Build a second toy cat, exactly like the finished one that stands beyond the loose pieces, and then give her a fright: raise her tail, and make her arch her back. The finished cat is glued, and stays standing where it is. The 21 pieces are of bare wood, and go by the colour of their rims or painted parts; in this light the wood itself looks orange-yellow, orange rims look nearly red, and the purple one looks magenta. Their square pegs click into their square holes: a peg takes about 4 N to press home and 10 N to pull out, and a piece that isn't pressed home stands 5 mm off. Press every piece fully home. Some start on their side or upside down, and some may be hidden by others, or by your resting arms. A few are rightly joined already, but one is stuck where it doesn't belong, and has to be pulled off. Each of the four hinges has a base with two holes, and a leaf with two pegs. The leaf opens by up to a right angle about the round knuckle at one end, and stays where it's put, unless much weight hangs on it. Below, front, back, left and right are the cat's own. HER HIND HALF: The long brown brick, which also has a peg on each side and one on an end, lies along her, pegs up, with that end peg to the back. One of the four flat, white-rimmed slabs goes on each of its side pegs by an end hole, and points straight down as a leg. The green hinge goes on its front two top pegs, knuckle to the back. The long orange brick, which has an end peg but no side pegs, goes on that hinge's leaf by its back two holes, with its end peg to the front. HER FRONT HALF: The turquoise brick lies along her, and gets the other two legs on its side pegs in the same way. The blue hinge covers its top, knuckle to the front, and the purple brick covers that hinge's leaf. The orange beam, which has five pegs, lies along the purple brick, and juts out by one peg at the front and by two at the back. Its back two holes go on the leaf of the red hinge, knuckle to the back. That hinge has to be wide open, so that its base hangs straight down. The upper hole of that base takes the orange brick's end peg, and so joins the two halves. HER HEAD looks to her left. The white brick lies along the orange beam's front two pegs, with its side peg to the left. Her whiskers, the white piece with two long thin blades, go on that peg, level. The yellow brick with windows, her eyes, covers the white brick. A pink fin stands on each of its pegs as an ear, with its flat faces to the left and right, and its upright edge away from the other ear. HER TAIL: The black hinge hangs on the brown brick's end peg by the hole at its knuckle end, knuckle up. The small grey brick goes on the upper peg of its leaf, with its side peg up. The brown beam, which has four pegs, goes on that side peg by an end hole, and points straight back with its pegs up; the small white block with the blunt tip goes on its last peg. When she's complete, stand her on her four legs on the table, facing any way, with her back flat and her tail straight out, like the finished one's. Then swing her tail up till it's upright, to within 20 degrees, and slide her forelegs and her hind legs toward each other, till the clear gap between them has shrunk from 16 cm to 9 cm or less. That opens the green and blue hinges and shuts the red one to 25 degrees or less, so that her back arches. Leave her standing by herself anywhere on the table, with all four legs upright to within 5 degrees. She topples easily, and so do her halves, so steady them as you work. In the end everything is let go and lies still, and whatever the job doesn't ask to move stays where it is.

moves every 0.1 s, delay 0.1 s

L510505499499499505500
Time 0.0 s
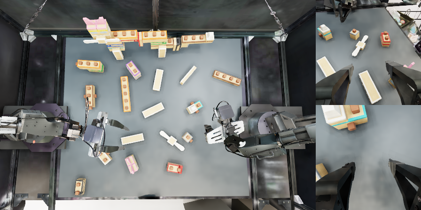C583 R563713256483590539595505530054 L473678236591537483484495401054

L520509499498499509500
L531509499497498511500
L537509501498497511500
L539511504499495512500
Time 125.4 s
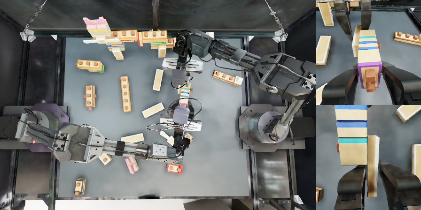C583 R527706292504586449403515518015 L533691272519545587598486486031

R500502503501499500490 L501501504
R499502503 L501500503
R499501502 L501500503
R499501502 L500500502
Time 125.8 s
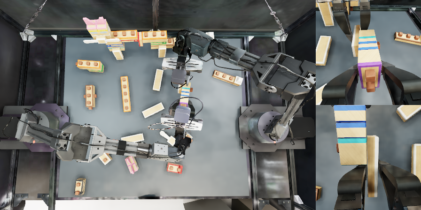C583 R527706293504586449403515517015 L533691273518545587598487487031

hold
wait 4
R500501500500500501520
R500501500500500501520
R499500500500500500515
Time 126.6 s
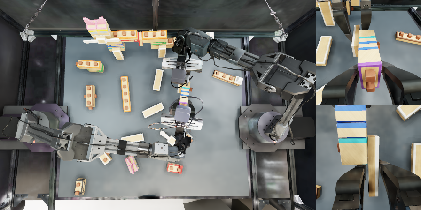C583 R527706294505586450402515516025 L533692273516546587599488488031

R498500498 L503494499
R498500498 L503494498
R498500498 L503495498
R498500498 L503496497
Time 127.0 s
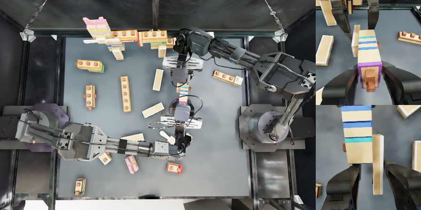C583 R527706294505586450403515517033 L533692274516546587599489488031

R498495501 L502496498
R497490504 L502497498
R497490504 L501497498
R498489506 L501498499
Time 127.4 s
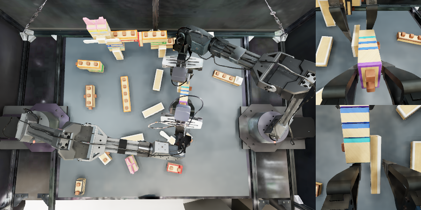C583 R527704295505586450402515516033 L533692274516545588599489488031

R499488508 L501497498
R500489508 L501498498
R500488509 L501498499
R500487511 L500498500
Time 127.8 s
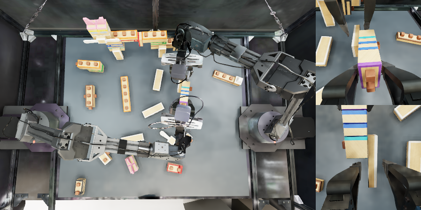C583 R526700296505586450402515515033 L533692273517545588599488487031

R501490509
R501495506 L502495497496498497490
R501498505 L504492493491497495490
R501499504 L506490490489497493490
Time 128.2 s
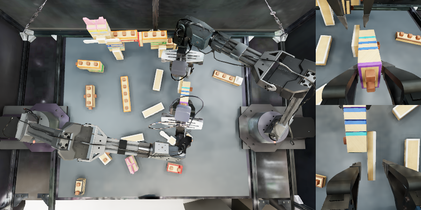C583 R526698298505586449402515515033 L534691273517547586598486489031

R501499503 L506490489488498493490
R501500503 L505490492491498495490
L506489491491498494490
L505489490490498494490
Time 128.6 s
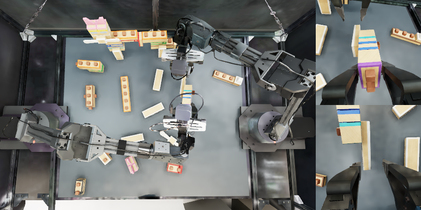C583 R526698298505586450402515516033 L536688270518556581597478493031

L506490488489499494490
R496502500502500501500 L506487488488499493490
R491505501504500501500 L506487487488499493490
R488507500506500500500 L506486487488499493490
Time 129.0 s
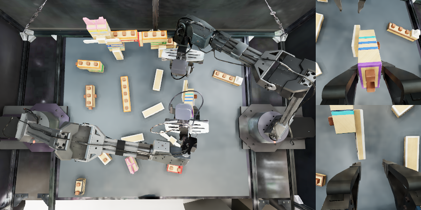C583 R526698299504587451402514517033 L537685266520564574596472498031

R489506498505500500500 L505489491491499495490
R487506497505499501500 L505490490491500496490
R485506498506499501500 L504490489490500496490
R483508498507499501500 L504490487489500495490
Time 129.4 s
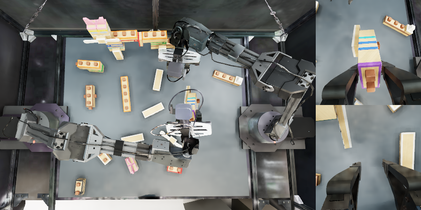C583 R522700300504590456403513519033 L539683262523571567594467502031

R486506497505499501500 L504490491492500496490
R486506497505499502500 L503492491493500497490
R485506498506500502500 L502493490492500497490
R483507497507499502500 L502494489491500497490
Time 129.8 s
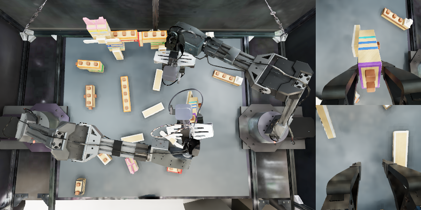C583 R518703301502593462403511520033 L540681259526576560593464505031

R482506496506499502500 L502493489492500497490
R483506496506499502500 L502493490492500497490
R484506497506499502500 L501494490492500498490
R485505497505499502500 L501494490493500498490
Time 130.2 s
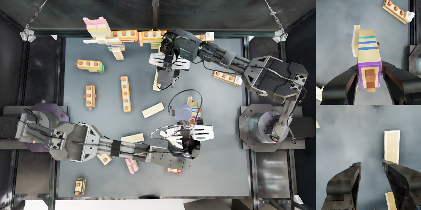C583 R513705301501595469403508521033 L540680255527580553593463508031

R485504496505499502500 L501494492494500498490
R487504496504499502500 L501495492494500498490
R491503497503499501500 L501495494495500498490
R491503497503499501500 L501495497497500498490
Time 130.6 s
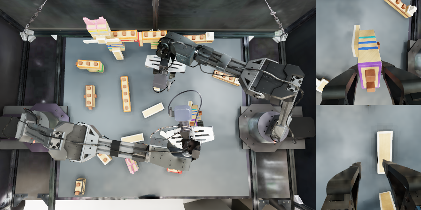C583 R509707301499597474402505521033 L540680253527583548592463510031

R491503497503499502500 L501494499
R490503495503499502500 L501496499
R491503495502499501500 L501497499
R492504495502499501500 L500497499
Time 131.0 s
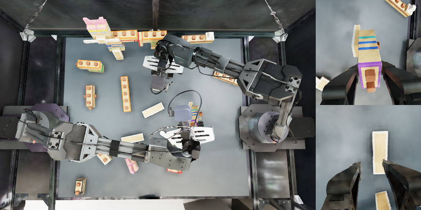C583 R507708301498597477402503522033 L540679252528583547592463511031

R492503496 L500497500
R492502496502499501500 L500498501
R493502496502499501500 L499502501
R494501496 L499503500
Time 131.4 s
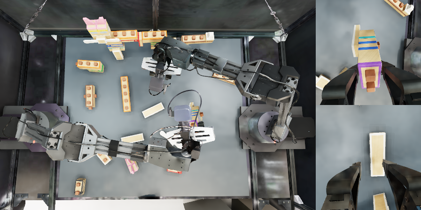C583 R505709301498598479402502522033 L540678252529583547592461511031

R494501496502499501500 L499502501
R494502496 L499502501
R494502496
R494502496502499502500
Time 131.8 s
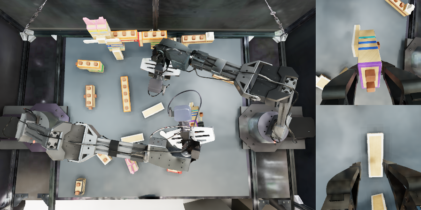C583 R504710300497598480402502522033 L540678252529584546592462511031

R494502496
R495502495
R496503494
R497503494
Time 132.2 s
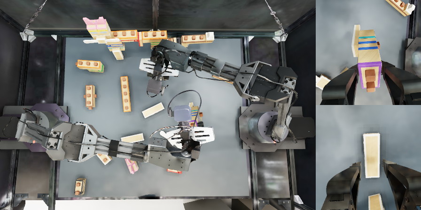C583 R503711301495598482402500522033 L540679252529584546592462511031

R497504494501499500500
R497503494
R497502495
R498502495
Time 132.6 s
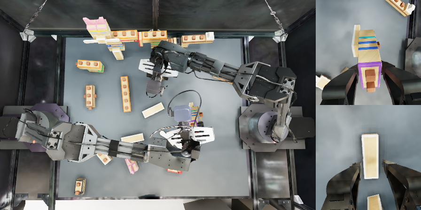C583 R502711300495598483402499522033 L540679252529584546592462511031

R499502495
R499501495
R499501495
R499501496
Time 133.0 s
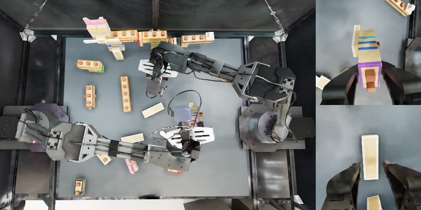C583 R502712300495598483402499521033 L540679252529584546592462511031

R500501497
hold
hold
hold
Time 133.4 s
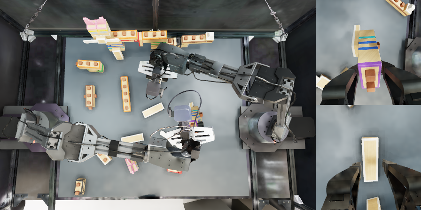C583 R501712299496598483402499521033 L540679252529584546592462511031

hold
hold
R500502499500500501516
R499505499500500501516
R499504499500500501508
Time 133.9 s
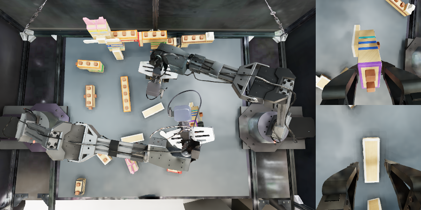C583 R502713299496598483402499521044 L540679252529584546592462511031

R499505499
R499506498
R499507498
R500507498
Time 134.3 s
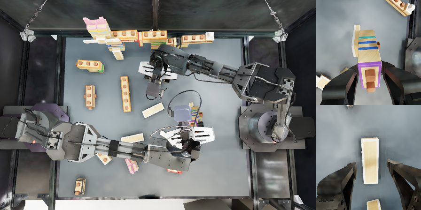C583 R501714299495598483402498521049 L540679252529584546592462511031

R500508497
R500508497
R500508497
R500507497
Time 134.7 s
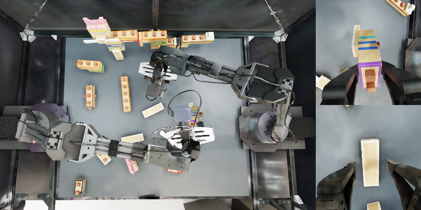C583 R501715299494598483402498521049 L540679252529584546592462511031

R500507497
R500507498
R500507498
R499507498
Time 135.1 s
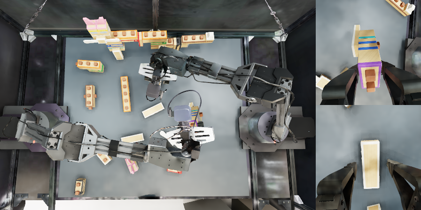C583 R501717298494598483402498521049 L540679252529584546592462511031

R500506497
R500507497
R500507498
R500506498
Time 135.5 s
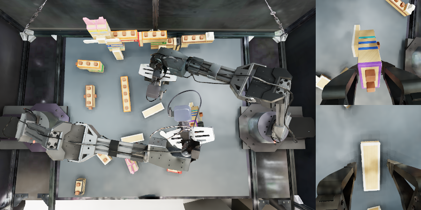C583 R501718298494598483402498521049 L540679252529584546592462511031

R500507498
R500506497
R500505497
R500503497
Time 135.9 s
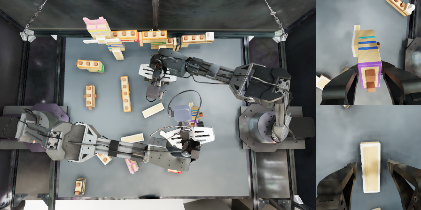C583 R501719298494598483402498522049 L540679252529584546592462511031

R500503498
R500503498
R500502499
hold
hold
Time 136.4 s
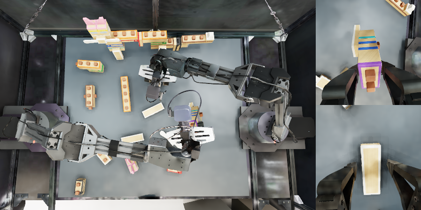C583 R501720298495598483402499521049 L540679252529584546592462511031

hold
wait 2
R500500501500501500460
R500500501500501500460
R500500500500501500465
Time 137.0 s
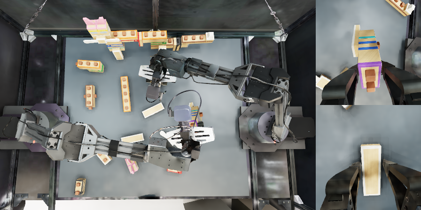C583 R501720297495598482402499521033 L540679252529584546592462511031

R500500501501500500470
R500500501501500500470
R500500501500501500470
R502494500498500500490
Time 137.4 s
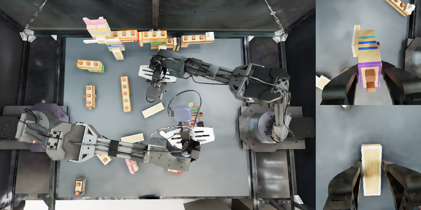C583 R501720298495598483402498521031 L540679252529584546592462511031

R503488499497500501490
R502487500497501502490
R503482501496501504490
R503477502495500505490
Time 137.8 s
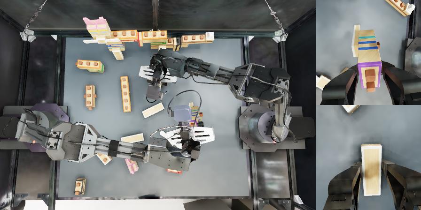C583 R502719296495598479402500521031 L540679252529584546592462511031

R503479504496501505490
R504478503494501506490
R505477501492501508490
R504480502494501506490
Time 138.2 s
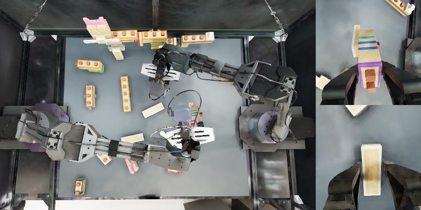C583 R503715295491595472402497521031 L540679252529584546592462511031

R504479503493501508490
R505478501491501510490
R504480501493501509490
R504479504493503510490
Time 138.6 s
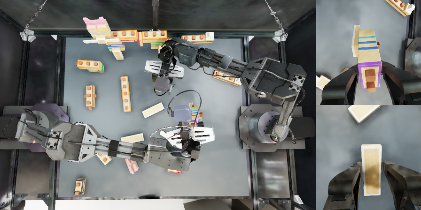C583 R504710294483591462403491522031 L540679252529584546592462511031

R503478502491502512490
R502479502492502511490
R503478505493503511490
R503477505493504513490
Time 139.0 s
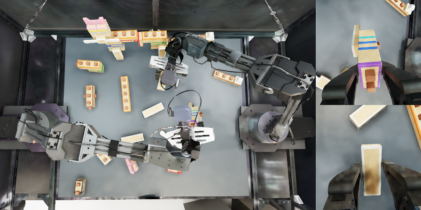C583 R505705294473584454405483524031 L540679252529584546592462511031

R502477505493504512490
R503477507494504512490
R502476507495504513490
R501476507495504513490
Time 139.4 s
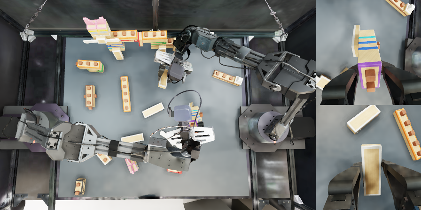C583 R506700295461576448408472529031 L540679252529584546592462511031

R501476508495505513490
R501476509496505513490
R501478508497505512490
R500478509497506513490
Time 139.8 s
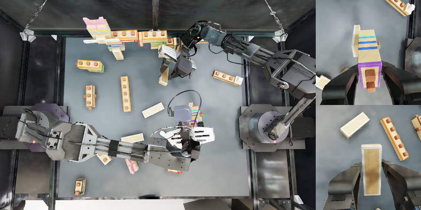C583 R506693297448566446415462535031 L540679252529584546592462511031

R498478510497506514490
R498482510498506512490 L496498503501498500490
R497485508498505509490 L491496507501496500490
R497487505499504508490 L489495510502495499490
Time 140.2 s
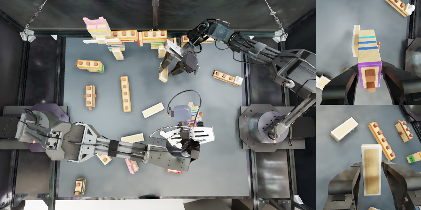C583 R505688299437557447422452541031 L539678252529583547592462512031

R497490504500504506490 L488494511502495498490
R498492505500504505490 L487495512502494498490
R497492505500503505490 L487496513502494498490
R497492504500503505490 L487497513502494499490
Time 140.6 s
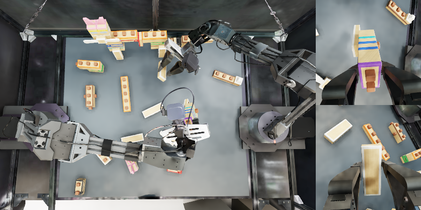C583 R503687300433553448426448543031 L536676255527582550590460516031

R498493504500502503490 L490498512502496499490
R500494504 L490499511502496499490
R501494503 L488499512502495498490
R501494503 L486499512502495499490
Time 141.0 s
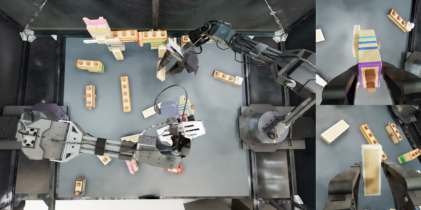C583 R502686300430551449428446544031 L531674258526581553589458519031

R501494503 L486499513502495499490
R501495503 L486499513502495499490
R500496502 L486499513503495499490
R500497501 L486500512503495499490
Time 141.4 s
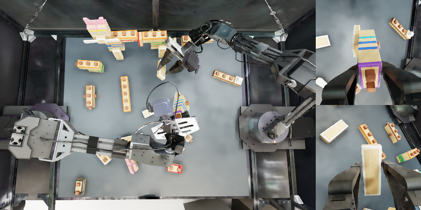C583 R503685301430550450429446545031 L526673261525579556587456523031

L485501512502496499490
L485502512502496499490
L485501512502496499490
L485502512503495499490
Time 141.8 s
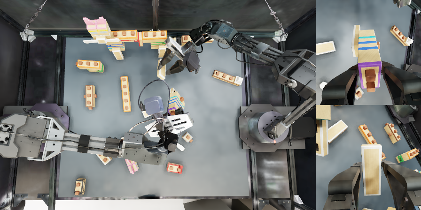C583 R503685301430550450429445545031 L521671264524577559585454526031

L485503512502496499490
L485504511502496499490
L485503511502496499490
L484504511503496500490
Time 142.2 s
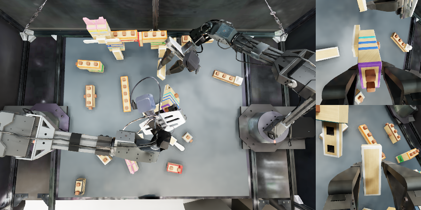C583 R503685301430550450429445545031 L516670267524575561582451528031

L484505511503496500490
L484505511502496500490
L484506511502496500490
L484506511502497500490
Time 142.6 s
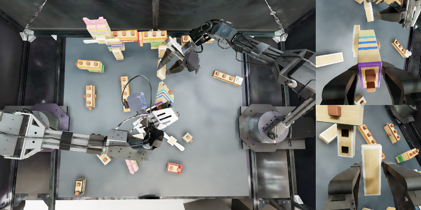C583 R503685301430550450429445545031 L510669269523574563580449530031

L485506511502497500490
L485507511502497500490
L485508511503496500490
L484509510503496500490
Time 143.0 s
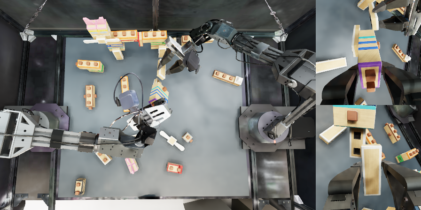C583 R503685301429550450429445545031 L505669272523572565578446532031

L484509510503497500490
L484509510502497500490
L484509511502497500490
L489510508502497501490
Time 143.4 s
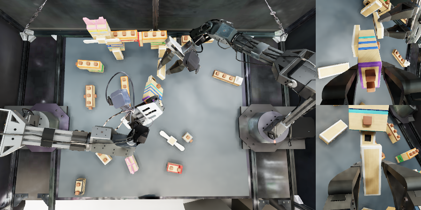C583 R503685301429550450429445545031 L500669274523570567576444533031

L490511510502497501490
L490513510502497501490
L489513512502496501490
L490513512502496501490
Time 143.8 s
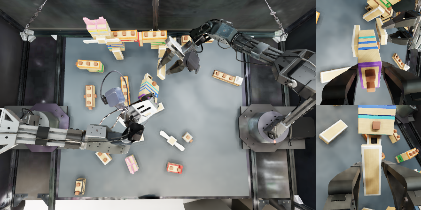C583 R503685301429550450429445545031 L496669276522569569574442534031

L493513509502497502490
L498513508502498502490
L502514507502498502490
L503516508501497502490
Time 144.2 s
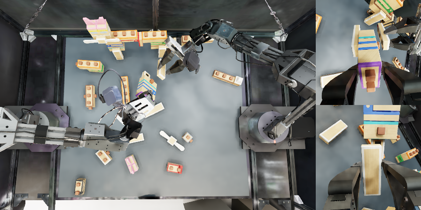C583 R503685301429550450429445545031 L495670278522568570572440535031

L503518508501497503490
L504518507501497503490
L504516506501498503490
L506514506501498503490
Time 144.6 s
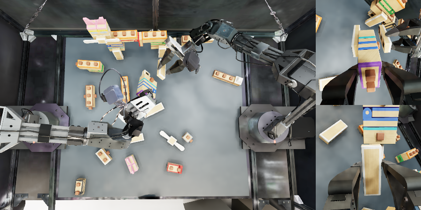C583 R503685301429550450429445545031 L495672280520568571572440536031

L506514505501498503490
L506514505501498502490
L506513505501499502490
L506513504501499502490
